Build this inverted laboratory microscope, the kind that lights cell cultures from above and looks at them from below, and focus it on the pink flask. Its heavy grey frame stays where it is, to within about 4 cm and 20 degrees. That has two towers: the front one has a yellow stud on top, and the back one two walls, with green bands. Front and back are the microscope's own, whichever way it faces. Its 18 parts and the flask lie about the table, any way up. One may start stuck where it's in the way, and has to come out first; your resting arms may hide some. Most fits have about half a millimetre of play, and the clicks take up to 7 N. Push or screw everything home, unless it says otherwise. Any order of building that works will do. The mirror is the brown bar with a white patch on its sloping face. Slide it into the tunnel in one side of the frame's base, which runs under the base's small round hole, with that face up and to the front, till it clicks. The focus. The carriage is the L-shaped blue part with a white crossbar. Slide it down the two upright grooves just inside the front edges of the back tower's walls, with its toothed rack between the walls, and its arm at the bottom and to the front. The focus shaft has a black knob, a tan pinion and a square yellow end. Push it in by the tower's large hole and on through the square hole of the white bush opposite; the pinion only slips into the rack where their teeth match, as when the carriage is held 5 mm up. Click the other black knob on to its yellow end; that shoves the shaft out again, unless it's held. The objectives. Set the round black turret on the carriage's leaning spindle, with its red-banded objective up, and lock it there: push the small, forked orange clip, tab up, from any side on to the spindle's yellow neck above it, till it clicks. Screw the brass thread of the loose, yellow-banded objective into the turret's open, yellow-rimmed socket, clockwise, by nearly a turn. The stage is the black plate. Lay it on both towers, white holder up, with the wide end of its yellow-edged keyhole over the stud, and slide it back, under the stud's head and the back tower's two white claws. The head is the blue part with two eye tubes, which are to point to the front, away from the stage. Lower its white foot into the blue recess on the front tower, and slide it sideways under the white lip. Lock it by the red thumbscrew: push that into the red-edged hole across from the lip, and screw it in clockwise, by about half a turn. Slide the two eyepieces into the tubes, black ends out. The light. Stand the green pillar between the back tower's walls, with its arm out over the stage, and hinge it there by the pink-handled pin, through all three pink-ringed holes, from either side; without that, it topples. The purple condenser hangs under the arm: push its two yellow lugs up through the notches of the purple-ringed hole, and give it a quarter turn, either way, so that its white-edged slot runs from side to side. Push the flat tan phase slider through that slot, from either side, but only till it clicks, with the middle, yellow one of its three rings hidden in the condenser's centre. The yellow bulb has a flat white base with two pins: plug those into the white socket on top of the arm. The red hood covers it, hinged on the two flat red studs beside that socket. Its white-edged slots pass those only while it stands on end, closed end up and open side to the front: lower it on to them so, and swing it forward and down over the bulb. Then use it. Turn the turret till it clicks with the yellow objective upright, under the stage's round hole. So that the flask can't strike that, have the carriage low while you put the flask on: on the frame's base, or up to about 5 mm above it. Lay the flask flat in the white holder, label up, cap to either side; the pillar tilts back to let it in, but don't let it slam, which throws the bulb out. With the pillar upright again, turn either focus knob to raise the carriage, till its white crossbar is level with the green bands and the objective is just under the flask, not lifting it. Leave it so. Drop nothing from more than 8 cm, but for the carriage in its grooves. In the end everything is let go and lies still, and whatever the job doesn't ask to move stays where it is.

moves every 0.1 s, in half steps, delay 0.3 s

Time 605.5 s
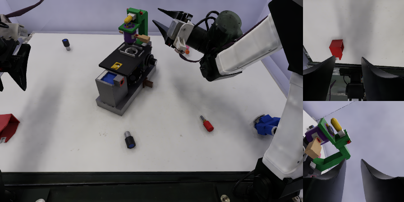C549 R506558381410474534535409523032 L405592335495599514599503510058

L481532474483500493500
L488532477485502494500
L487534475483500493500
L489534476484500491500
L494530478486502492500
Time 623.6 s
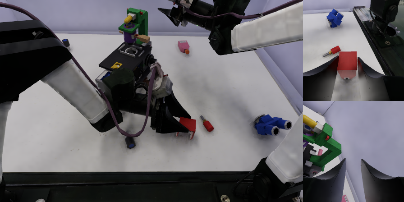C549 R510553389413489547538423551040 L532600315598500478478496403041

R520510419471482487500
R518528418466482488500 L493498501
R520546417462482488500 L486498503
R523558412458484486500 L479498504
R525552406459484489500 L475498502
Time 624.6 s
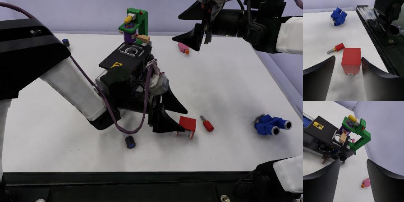C549 R521560364408514535521442579059 L530601318598501480481496402059

R522554409466486498500 L473484486502504496500
R515536426474488500500 L478480486502504494500
R514536423473488502500 L476476485502506494500
R515542419472490503500 L474472484502504494500
R521552411468490504500 L467472486
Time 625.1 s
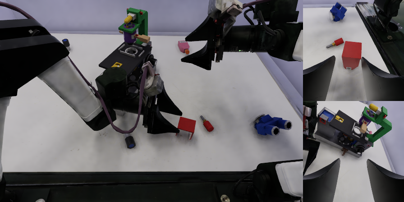C549 R527569350407524528516457589059 L526603318598503480480494402059

R515540426474490504500 L469472491
R512536427473490506500 L470468485
R512542422473492508500 L469466476502504496500
R516552411468494508500 L464462472502506496500
R510536426475494509500 L469466476502504496500
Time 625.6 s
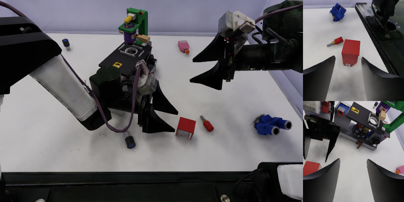C549 R531576340407528524515468594059 L523602318598502480481495402059

R508534427476494511500 L461462474
R508538425477496514500 L450462470
R512544422476498516500 L443458467495506502500
R503528438481496514500 L455466472496506500500
R498516449486496513500 L474468480494506504500
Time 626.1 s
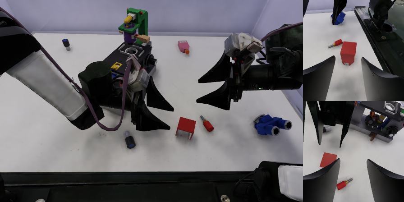C549 R536585329407531521516482597059 L518596316598500481481498402059

R495510456487496514500 L486476481491506507500
R497514457487500516500 L491474485488504508500
R495512461487500516500 L493468491491504505500
R493506466489498515500 L498470495494504504500
R492500473491498516500 L501474498495504502500
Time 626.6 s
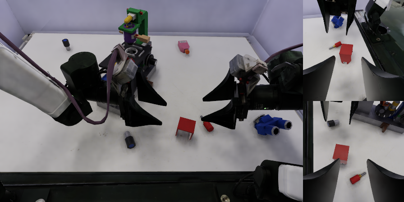C549 R539593320408532520518490598059 L513587315598500480480499402059

R492498477491500516500 L501474498
R491498476491500516500 L502472496
R490494478492500514500 L500472496
R491494481492500514500 L500474496
R491494481492500514500 L499480493
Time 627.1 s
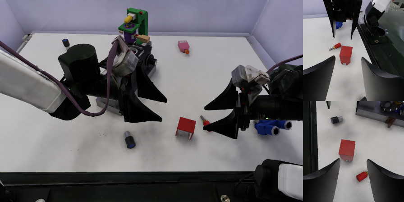C549 R540597316407532520519494598059 L513585315598501480480496402059

R490492483492500514500 L499484493
R489490484492500514500 L499486493
R490488489492500514500 L499484493
R489488491492500514500 L498484495
R489488491492500514500 L499488497
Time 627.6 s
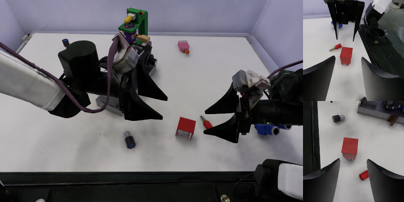C549 R540598314407532520519494598059 L513583315598501480480496402059

R489486491492500514500 L499494497
R491488492493500512500
R492490494496500509500
R494494498498500506500
R498496499
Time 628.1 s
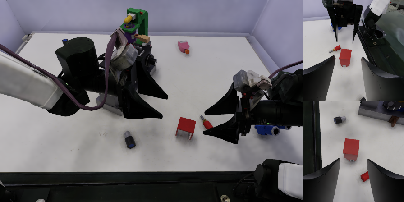C549 R540597314407530519519496598059 L513581315598500478478497402059

hold
hold
hold
hold
hold
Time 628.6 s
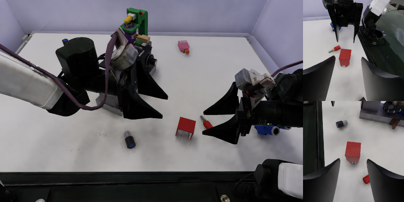C549 R539596313405527519519499598059 L513581314598500478478496403059

R497506501501502498500
R493510501
R490514502502506496500
R488514508502506496500
R488514512500508496500
R493514517500508496500
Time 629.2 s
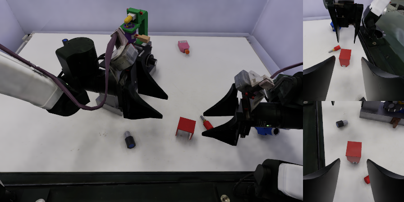C549 R538597312406527520520500598059 L513581314598500478478496403059

R493512521500508496500
R492512523501510494500
R490512524501510494500
R492512525501512494500
R491508531503514493500
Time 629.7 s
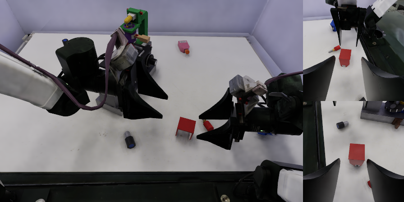C549 R535598311406526522522500597059 L513581314598500478478496403059

R495506533503514493500
R493506532505514493500
R495506533504514495500
R491508531504514495500
R492510529502514494500
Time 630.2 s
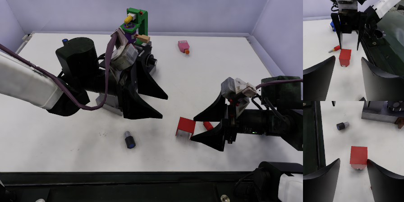C549 R532600311406526523524502597059 L513581314598500478478496403059

R490512528502514494500
R493514527502514494500
R498514525501514494500
R501512522500514496500
R505512519498514495500
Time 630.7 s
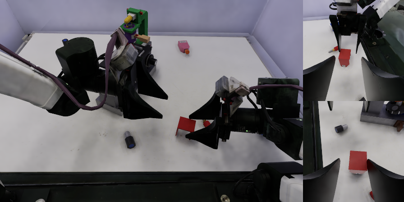C549 R529600313406525523524500597059 L513581314598500478478496403059

R505512518498512495500
R504512515498512495500
R505512513498512495500
R506512511498510495500
R506510507497508497500
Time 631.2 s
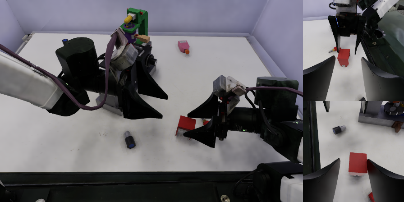C549 R528600314407525525526499597059 L513581314598500478478496403059

R503508503496504498500
R503508499
R501504498
R500494500
R498486504506498501500
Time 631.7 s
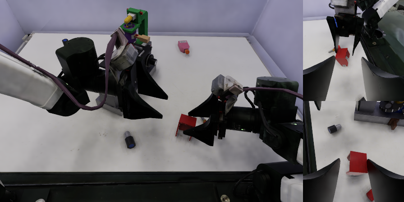C549 R529602316408527530530499595059 L513581314598500478478496403059

R498486506508498501500
R498484506508498501500
R498484506508498501500
R498486506508498501500
R498488506506498501500
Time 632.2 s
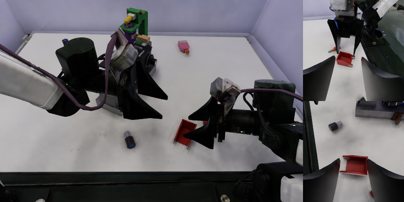C549 R529604315409528529531503595059 L513581314598500478478496403059

R498490506
R498490506
R498490506
R498490504
R498494504
hold
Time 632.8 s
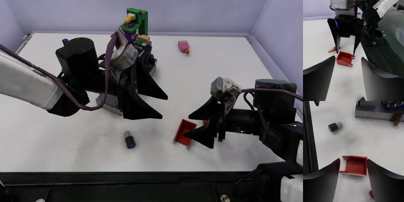C549 R529603315409528529531501595059 L513581314598500478478496403059

hold
hold
R498498499502498501460
R498498499502500501460
R500498500500500500460
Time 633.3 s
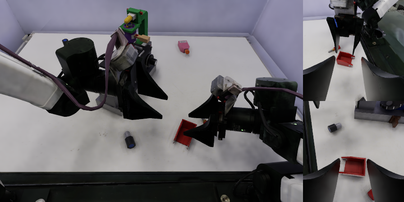C549 R529602316409528529531500595059 L513581314598500478478496403059

R500500500500500500479
R502500501500500500484
hold
hold
hold
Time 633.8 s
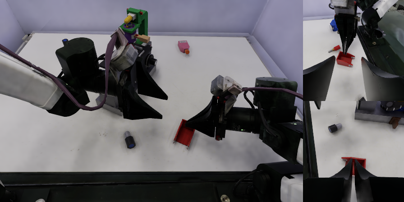C549 R529602316408527529530499595002 L513581314598500478478496403059

hold
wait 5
R499502497497500501540
R501502498497500501540
R499502497497500501540
R501502498497502501526
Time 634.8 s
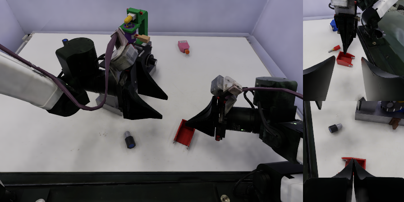C549 R529602316408527529529498596003 L513581314598500478478496403059

R500502500498502499522
R500502500500502500512
hold
hold
hold
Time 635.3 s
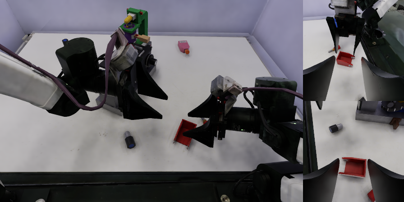C549 R529602315408527528529499596063 L513581314598500478478496403059

hold
R502504501
R517496496
R530488491
R541480485
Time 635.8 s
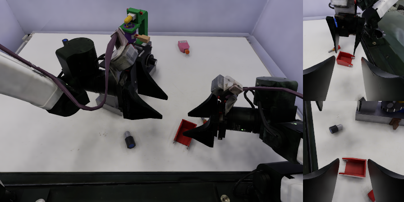C549 R528601315408526528529499596063 L513581314598500478478496403059

R540472478497494501500
R531472470497490503500
R521480461494486504500
R511486459493486506500
R505482463495486507500
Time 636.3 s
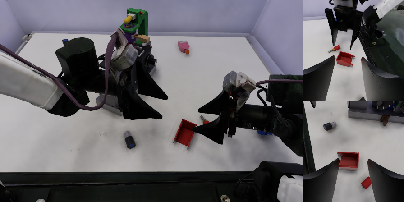C549 R536598317411528535535496593063 L513581314598500478478496403059

R498482469497488507500
R491482475499490508500
R489482480501492509500
R490480487500496511500
R491480490500496511500
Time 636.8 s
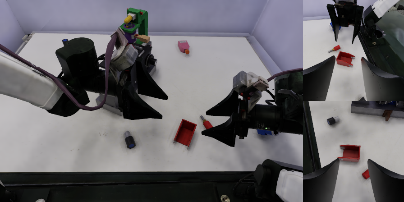C549 R540598313410532530531498595063 L513581314598500478478496403059

R491480492500496511500
R492482492501498509500
R495486496499498506500
R496492498
hold
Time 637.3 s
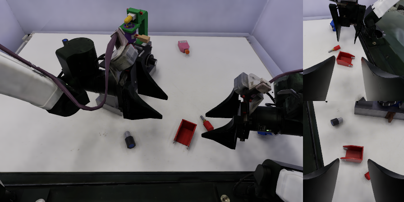C549 R539597312409529529530499596063 L513581314598500478478496403059

hold
hold
hold
hold
hold
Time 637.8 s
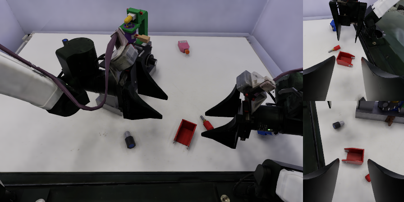C549 R539595312408527528529499596063 L513581314598500478478496403059

hold
R502504501
R502504501
R502504501
hold
hold
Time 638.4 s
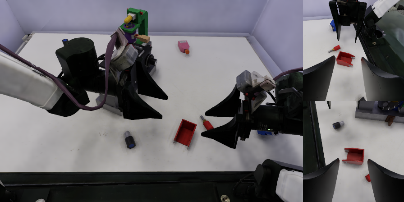C549 R539595312408527528529500596063 L513581314598500478478496403059

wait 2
R515488520498506490500 L513496510494492504464
R532472538495510482500 L525492517487484510464
R547456553491516476500 L535490524481478514474
R558452558484520471500 L544482530478472515500
R557462544480520472500 L548470530481472514500
R561466535476520470500 L544466530481470514500
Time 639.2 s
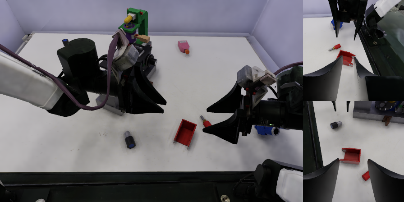C549 R542591317410531531532497595063 L514583316598504483483490402023

R563466530471522470500 L540462528483468514500
R563468525471522470500 L536462527485470515500
R567466520471524470500 L534462523484468517500
R570464515471524470500 L532464522484468517500
R565468511472524473500 L525466517487470516500
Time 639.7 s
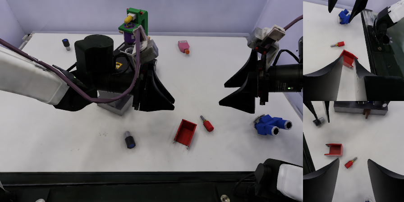C549 R552582328419545538541497591063 L520584319599513496499477403023

R563470505472522475500 L521466516485468520500
R564474499471522477500 L520464515485464524500
R559476495475520478500 L515460511486460527500
R550482491477518482500 L510458507487458529500
R529494482481512488500 L497464501488456532500
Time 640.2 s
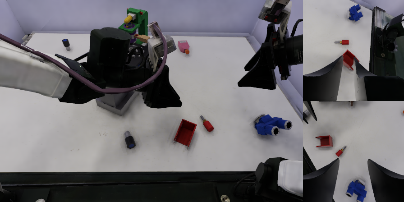C549 R563573335432561541550498586063 L525585322596528511520468407023

R517500481483508493500 L488468502489454535500
R512504483487508494500 L477470497491454535500
R508502486491506496500 L472470494493454536500
R507500488493506497500 L466468492495456537500
R507498488493506497500 L464468489497456538500
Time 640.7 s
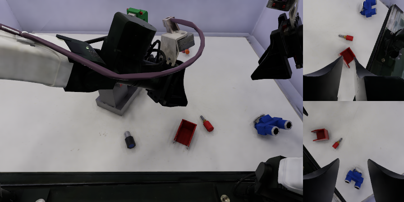C549 R569570336440569540555500583063 L527584322583549527546467418023

R507498490494504498500 L464476487496456540500
R505498493 L465492485495456541500
R502498496 L481528483490458544500
L492558483485458546500
L501576483484460543500
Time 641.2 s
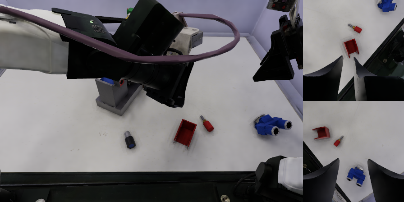C549 R570570334442571539557502582063 L523582319562567541570477432023

L504570485487464536500
L501548487493470527500
L503528493498476519500
L506512501502480512500
L507508503505484509500
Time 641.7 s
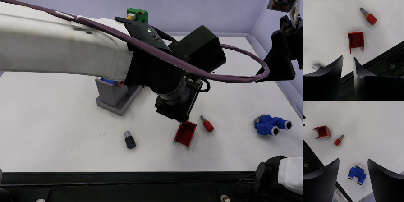C549 R571570334442572539558503582063 L524597316533585542586492449023

L507506503504488506500
L508498501505492504500
L510492502506494502500
L511490505506494501500
L513492506508496501500
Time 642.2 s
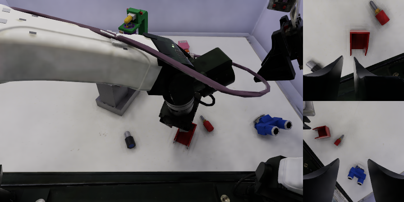C549 R571570334442572539558503582063 L524604315521588542591498458023

L511494505508496501500
L512494507508498501500
L514492508507498499500
L514486508507498499500
L515482506508498497500
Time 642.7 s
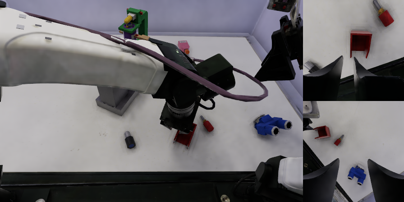C549 R571570334442572539558503582063 L524607315518589542592500460023

L515480506508498497500
L514478508508498497500
L514478508508498497500
L513480506508498497500
L506490502
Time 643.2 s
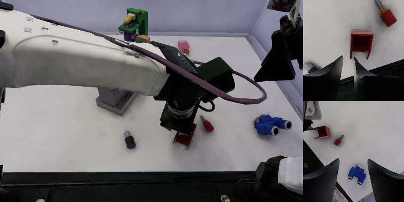C549 R571570334442572539558502582063 L524608315518589542592500460023

hold
L496500498
L496502500
L496502498
hold
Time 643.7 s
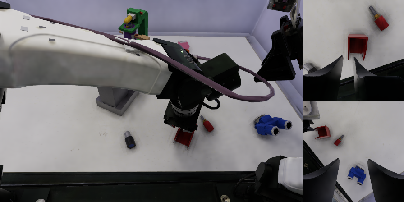C549 R571570334442572539558502582063 L526605316519587545592500461023

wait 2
L501506503
L502510505497502501500
L505516509
L506516511496502500500
L509514510
L512512514494502498500
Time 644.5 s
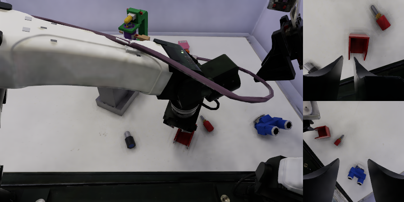C549 R571570334442572539558502582063 L525606316518587545592501461023

L511512516495502496500
L512512518495502496500
L510514517493502495500
L513514516493504495500
L516510513494504493500
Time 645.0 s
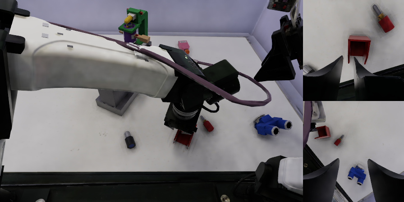C549 R571570334442572539558502582063 L526610317516588544592503462023

L516508513496504494500
L519508512497504492500
L518510514497504492500
L516508513497504492500
L515510515497504492500
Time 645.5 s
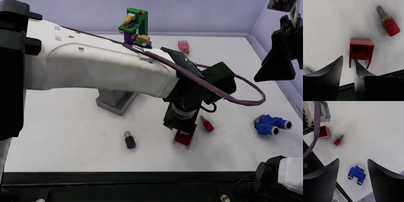C549 R571570334442572539558502582063 L526613319514589543593503462023

L515510515499504493500
L514508513499504493500
L511508509498504495500
L509504508498504495500
L508502508498504495500
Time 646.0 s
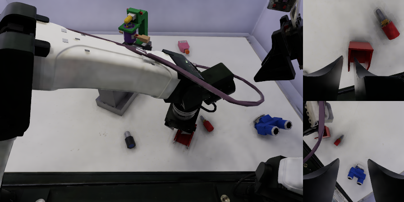C549 R571570334442572539558502582063 L527615320515589543593502462023

L508502508498504495500
L508502508498504495500
L506502507497504497500
L503504503
hold
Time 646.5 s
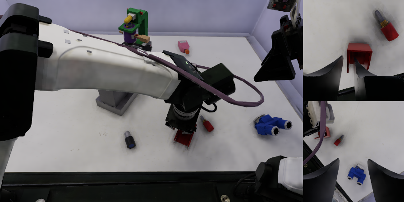C549 R571570334442572539558502582063 L527615320516589543592502462023

L501504498
L499504497
hold
hold
hold
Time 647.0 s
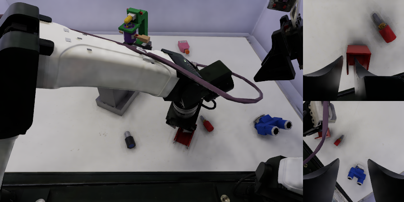C549 R571570334442572539558502582063 L528615321518589542592500460023

L498500499500500500477
L498500499500500500477
L498500499500500500486
hold
hold
hold
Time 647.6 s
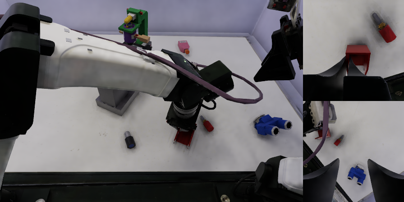C549 R571570334442572539558502582063 L528615321518589541592500460004

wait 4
L498490499
L498480499
L498472499
L498462499
L496460494
L496458489
L496456483
L493456475
L491454470
L491454466
R488504502492502508495 L488458462
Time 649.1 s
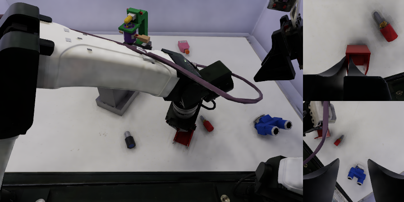C549 R571570334442572539558502582063 L527615321517590541592501460004

R478506506487502514495 L486460461
R461510509476502525500 L485464465
R449516513467504531500 L486464468502496496496
R440518513458504536500 L487464468503496497496
R438516508456506537500 L487464468504496495496
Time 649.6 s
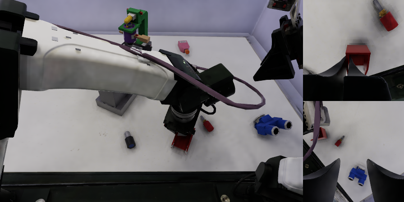C549 R569570334440571538558505581059 L526613316517590540591501459004

R438510508454508535500 L486464468504496495496
R436510503452508536500 L483466469506496496496
R435508500451508533500 L482464466506494496496
R435508500448508534500 L479466463506494496496
R435508498447508532500 L468470447506494496496
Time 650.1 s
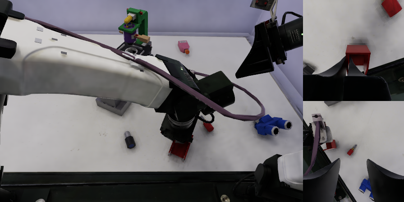C549 R559573337428565524555533577059 L523613310517591539591501458004

R435506500448506530500 L459476434507494494496
R451504496460506522500 L468474449507494494496
R449504498459506519500 L475476463507494488496
R447504497456506520500 L481476479509492484496
R440508498453504519500 L487468516512488477496
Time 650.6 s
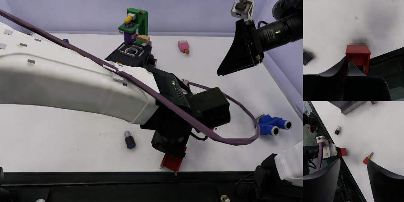C549 R547575338417555509548563561059 L515613298515591538591503458004

R441512501453502519500 L506450553518486469496
R458508501466504514500 L526444557516488468496
R469504502474504510500 L528436575520488465496
R474502500479504508500 L523434584522488468496
R473506497479502508500 L518432589522490468496
